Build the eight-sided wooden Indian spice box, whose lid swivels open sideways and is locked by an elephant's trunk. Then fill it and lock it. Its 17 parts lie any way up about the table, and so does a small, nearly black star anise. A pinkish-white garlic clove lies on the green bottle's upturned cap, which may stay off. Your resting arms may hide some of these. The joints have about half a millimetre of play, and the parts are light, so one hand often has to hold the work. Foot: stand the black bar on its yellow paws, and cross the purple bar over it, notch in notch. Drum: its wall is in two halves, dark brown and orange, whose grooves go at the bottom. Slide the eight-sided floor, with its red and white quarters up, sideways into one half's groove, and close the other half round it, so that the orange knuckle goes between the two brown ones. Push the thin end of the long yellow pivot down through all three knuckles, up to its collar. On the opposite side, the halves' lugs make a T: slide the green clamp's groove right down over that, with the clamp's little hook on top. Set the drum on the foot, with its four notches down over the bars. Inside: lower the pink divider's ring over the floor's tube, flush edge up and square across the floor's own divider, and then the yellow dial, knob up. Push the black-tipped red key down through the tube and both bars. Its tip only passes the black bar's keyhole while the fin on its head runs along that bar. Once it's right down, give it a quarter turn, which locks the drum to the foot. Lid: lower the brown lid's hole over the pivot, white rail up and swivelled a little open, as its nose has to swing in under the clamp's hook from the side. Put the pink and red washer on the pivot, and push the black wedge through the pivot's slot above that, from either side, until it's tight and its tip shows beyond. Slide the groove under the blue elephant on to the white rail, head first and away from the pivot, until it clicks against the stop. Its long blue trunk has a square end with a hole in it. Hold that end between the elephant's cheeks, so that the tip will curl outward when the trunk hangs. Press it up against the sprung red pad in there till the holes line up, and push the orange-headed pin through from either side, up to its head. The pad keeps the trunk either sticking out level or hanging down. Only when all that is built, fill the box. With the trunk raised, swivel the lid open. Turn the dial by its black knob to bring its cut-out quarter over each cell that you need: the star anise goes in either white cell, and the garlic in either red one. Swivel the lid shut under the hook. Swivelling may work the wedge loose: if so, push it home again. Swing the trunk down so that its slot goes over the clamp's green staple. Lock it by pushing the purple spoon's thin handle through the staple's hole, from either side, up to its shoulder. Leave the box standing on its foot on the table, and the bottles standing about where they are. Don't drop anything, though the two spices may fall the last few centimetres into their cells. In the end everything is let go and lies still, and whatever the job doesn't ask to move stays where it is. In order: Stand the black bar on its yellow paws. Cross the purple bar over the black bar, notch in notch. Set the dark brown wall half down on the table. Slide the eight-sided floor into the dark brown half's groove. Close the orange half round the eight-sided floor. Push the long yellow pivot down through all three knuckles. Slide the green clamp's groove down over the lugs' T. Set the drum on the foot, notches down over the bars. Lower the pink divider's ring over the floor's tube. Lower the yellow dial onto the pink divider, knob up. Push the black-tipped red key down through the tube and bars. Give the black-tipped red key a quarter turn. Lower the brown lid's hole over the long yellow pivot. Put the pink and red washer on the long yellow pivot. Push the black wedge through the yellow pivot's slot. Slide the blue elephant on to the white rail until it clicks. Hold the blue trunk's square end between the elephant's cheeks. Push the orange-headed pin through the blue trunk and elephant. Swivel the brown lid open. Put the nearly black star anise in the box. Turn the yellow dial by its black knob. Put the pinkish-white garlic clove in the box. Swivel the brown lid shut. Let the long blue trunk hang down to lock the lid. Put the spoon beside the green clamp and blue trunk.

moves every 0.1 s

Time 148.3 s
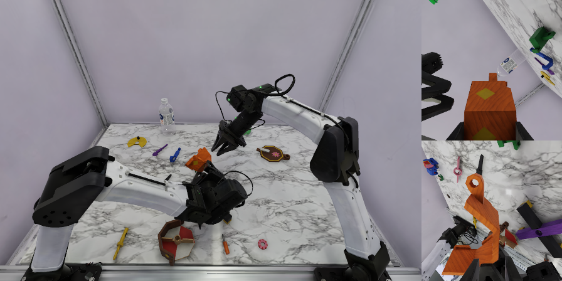C540 R504620379435573480576564490021 L497627366487513598436575481048

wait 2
R501502500
R501502500
R499504498
R497506496500501498500
R497506496
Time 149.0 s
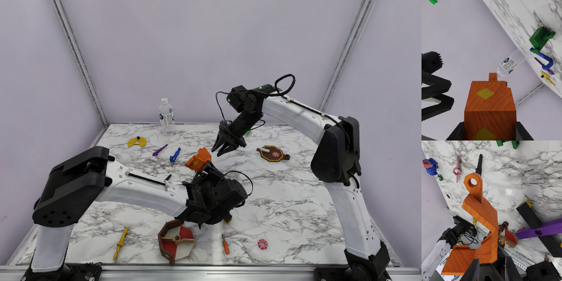C540 R504621378435574480576564489021 L497627366487513598436575481048

R498504498
R498502500
R500502502
R501502502
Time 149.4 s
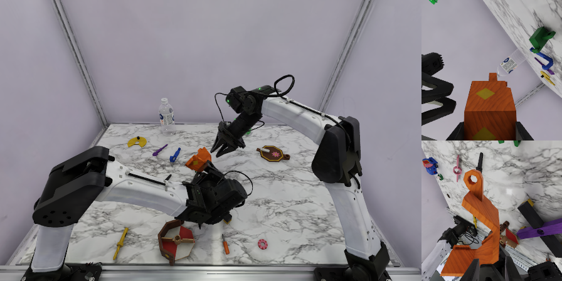C540 R504621378435573480576564489021 L497627367487513598436575481048

R501503502
R501503502
R501502501
R501502501
hold
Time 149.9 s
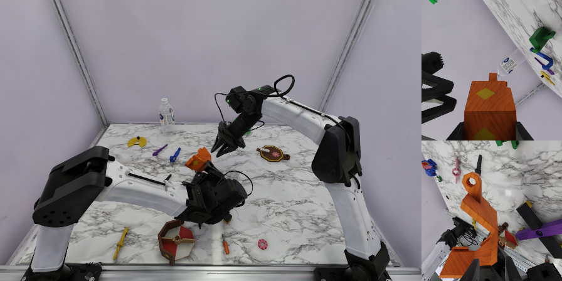C540 R504621378436574481577563489021 L497627367487513598436575481048

hold
hold
R495506498
R492511496
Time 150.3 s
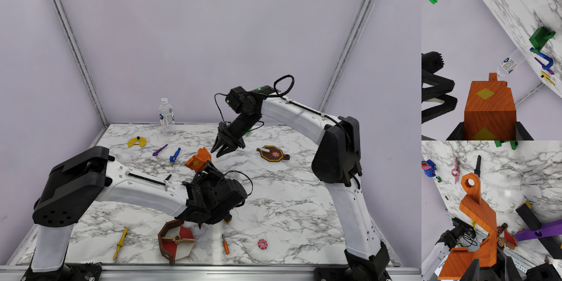C540 R504622378436575481577563489021 L497627367487513598436575481048

R490514496
R489511497
R490506501
R492504502
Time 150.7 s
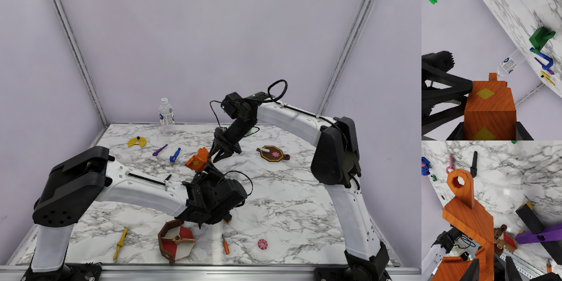C540 R501626376437575480577562489021 L497627367487513598436575481048

R493505502
R493507501
R493507501
R494506501
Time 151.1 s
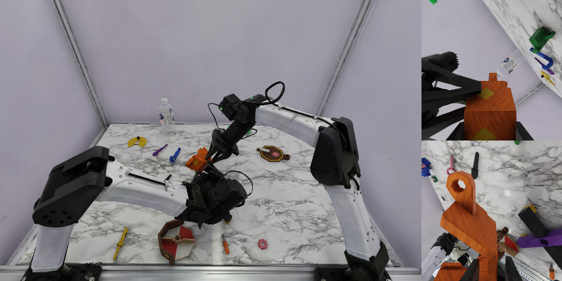C540 R499628376436575481577563490021 L497627367487513598436575481048

R497505501
R498503502
R499503502
R499502502
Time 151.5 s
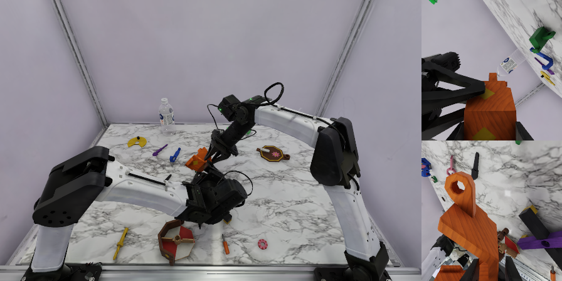C540 R498628376436575481577563489021 L497627367487513598436575481048

R499502501
R499502501
R500502501
R500502501
R500502500
R500502500
R500502501
R500502500
R500502500
R500502500499499501479
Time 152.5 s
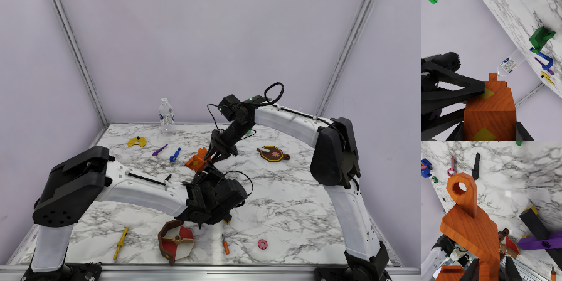C540 R498628376436575481577563489016 L496627367487513598436575481048

R500502501499500501479
R499502500499499501490
R498501499499500501494 L502501499
R498501499499499501494 L502501499
R499501500499500501494 L502501500
L502501500
R498501499 L502501500
R498501499 L502501500
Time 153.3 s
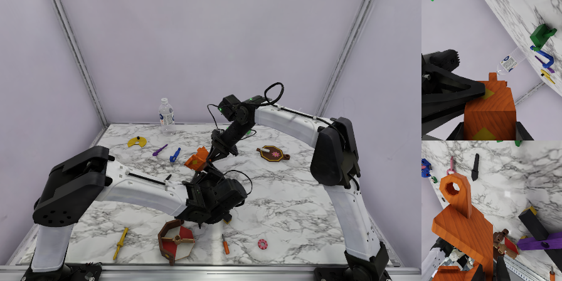C540 R499628376436575481577563490007 L496627367486512598436575481048

L502501499
L502501499
L502501499
L502501499
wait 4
L501500499499501499522
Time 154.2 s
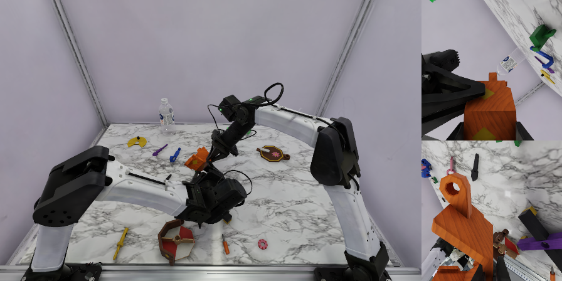C540 R499629376436574481577563489007 L496627367486513598436574481050

L501500499499500499522
L501499499500500499518
R502501499 L499497499
R503501499 L499496500
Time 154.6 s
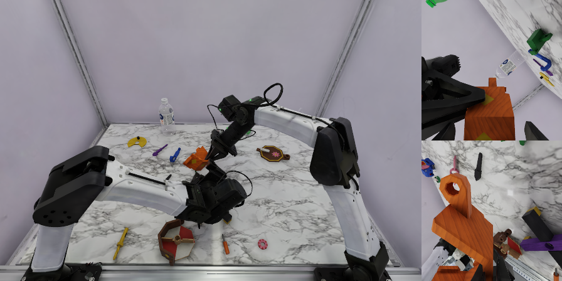C540 R498628376434573481575565489007 L497628367488515598436574480069

R503501499 L499496500
R503501499 L499496499
R503501499 L500496497
R503501499 L501495492
R503501499 L500496488
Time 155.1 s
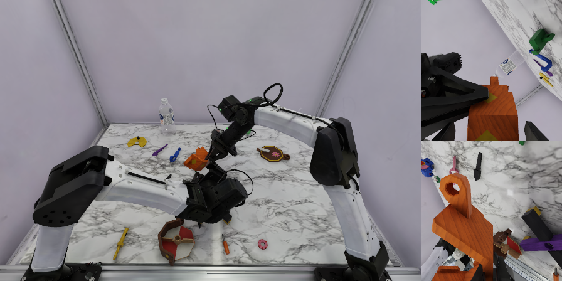C540 R498629376435573480575565489007 L497627366487515598438576481069

R503501500 L501497479
R502500500 L500499473
L497496474494503506467
L492494477488508510467
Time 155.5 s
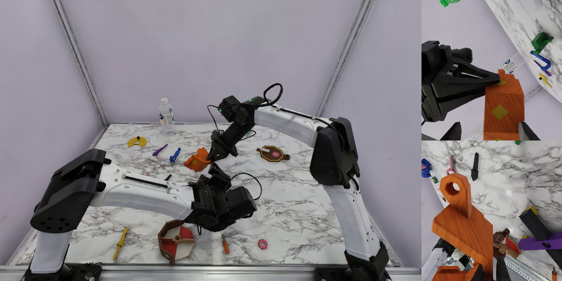C540 R498629376436574480576563488007 L500624358490516598438576481047

L486493479482512513479
L486485478479514511500
R500498500 L480489480477515508500
R500498500 L476502483474514507500
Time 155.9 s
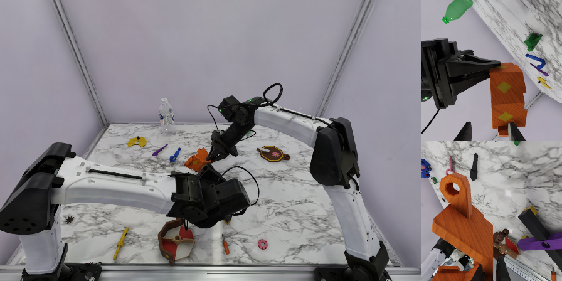C540 R498629376436574481577563488007 L497616354501532595434572476037

R500498500 L472520488473512504500
R500498500 L471530491472509500500
R500498500 L468537495472505496500
R500498500 L467537498472503493500
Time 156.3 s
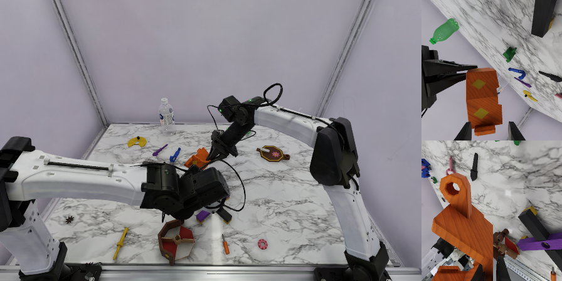C540 R498629376436574481577563489007 L490620351509553584434567465037

R500498500 L469535496472501489500
R500498500 L471534493473500487500
R499498500 L475532490474498484500
R499498500 L477533489474497483500
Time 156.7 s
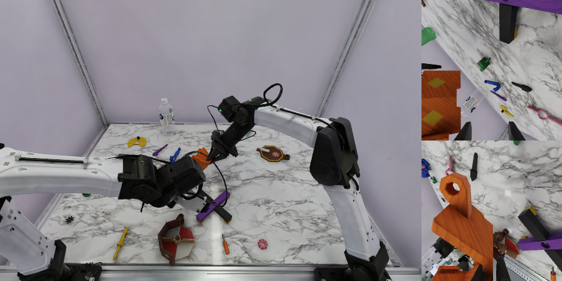C540 R498629376436574481577563489007 L479627350514570570443564448037

R499498500 L480532487474496482500
R499498500 L481530486475496481500
R499498500 L483528483475496480500
R500498500 L484527481475496480500
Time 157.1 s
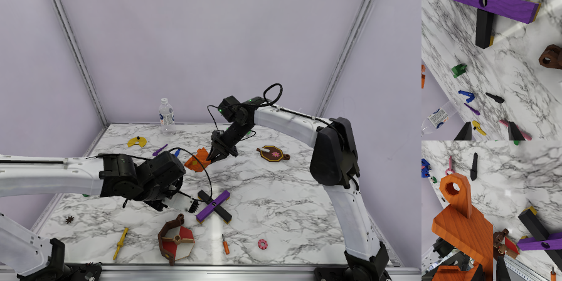C540 R498629376436574481577563489007 L473634348521579557455560434037

R500498500 L486525479475496479500
R500498501 L488524477475496479500
R499497501 L489523475476496479500
R499497501 L491521474476496478500
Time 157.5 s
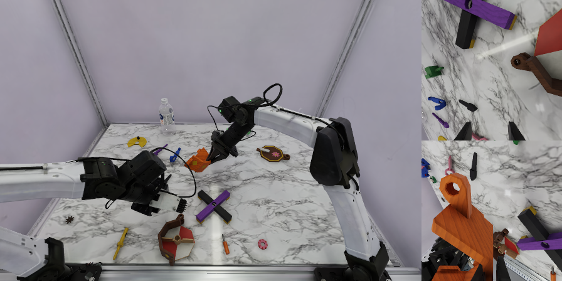C540 R498630376436574480577563489007 L465640343533585541472550418037

R499497501 L492520472476496478500
R499497501 L493518471475497478500
R495501487502497496494 L495516471477498479500
R491505473503495491494 L497514472478498479500
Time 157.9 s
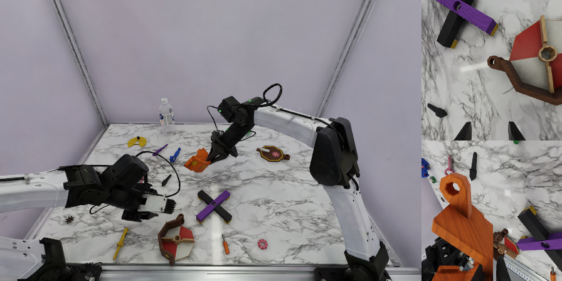C540 R498630375437575480578562490007 L461644337546585527486537408037

R490506467504494489494 L499511475481499482500
R493507460504493486494 L500510476482500483500
R498509459505494485494 L500508477482500483500
R503511462505495483494 L499510476483500484500
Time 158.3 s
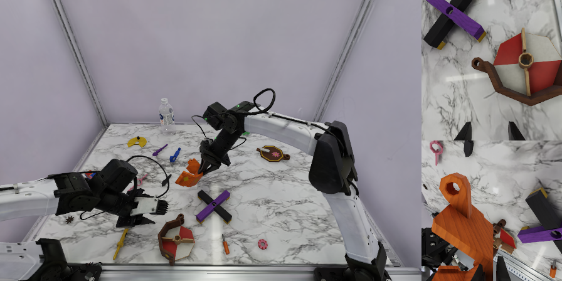C540 R492631362446582479584555501007 L459646332557581517495525403037

R507513461507495482494 L498510474482500483500
R508514459508495480494 L498510473482501482500
R510514464507496482494 L499509475483501483500
R512513464509495481494 L500519477485502484500
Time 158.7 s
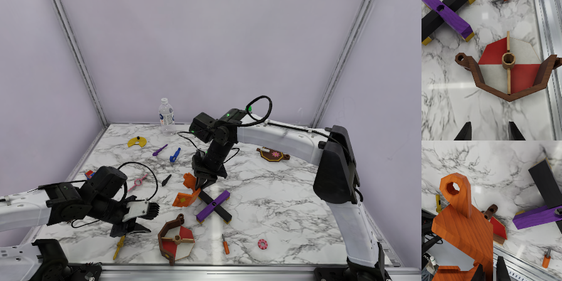C540 R491633348460590481589543514007 L456649327566575509501512401037

R515514465510495480494 L503528479486503485500
R516513472509496482494 L503528482489503488500
R518513470511495481494 L510523487492503490500
R520512468512494480494 L517518492496503491500
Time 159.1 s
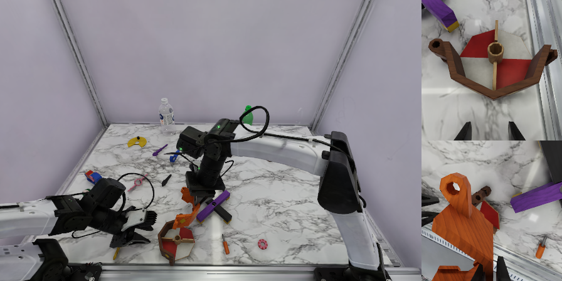C540 R491635336473595487592530526007 L456658323570571504503503400037

R520510477511496483494 L516512493498504492500
R518515477512495483494 L512507492499504493500
R518521478514494481494 L507500494500503493500
R512531489512497483494 L505498494500503494500
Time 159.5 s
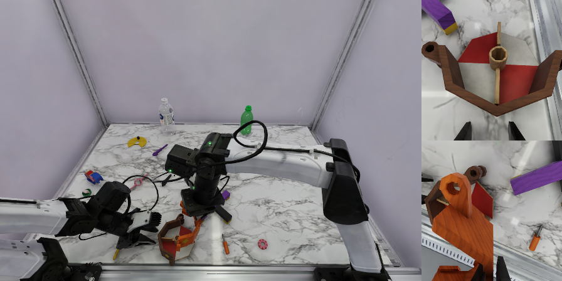C540 R492637326484599495591516538007 L459661324572569503503502400037

R508537497508499485494 L501501492499503496500
R505542506504502486494 L500502490498504497500
R505546512503504486494 L499502490497504497500
R505543512502504487494 L501500493498503497500
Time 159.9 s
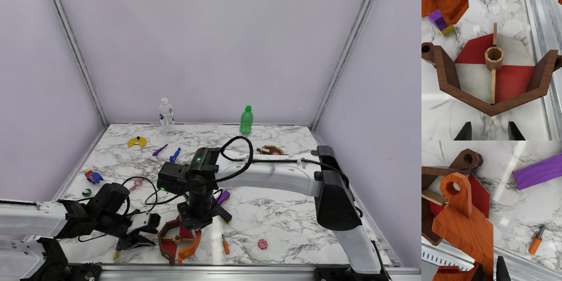C540 R492645323493600498591507541007 L459661322574568502501501400037

R503530511503504491494 L501499495499502498500
R502522511503503494494 L501500497
R501520511503503495494
R501522510503503495494
